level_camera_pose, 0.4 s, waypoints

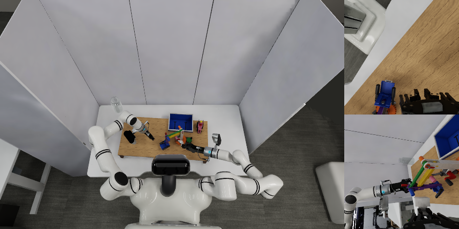R 97 1195 437, -88 35 33, 34 94 -9, 14. L -124 1306 555, 28 96 9, -63 12 77, 18. Camera 1510, 2 87 48, 100 -2 0
R524799359412535533534594491014 L469826389528596509437512577018

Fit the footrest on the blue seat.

R525796361412535532534594492000
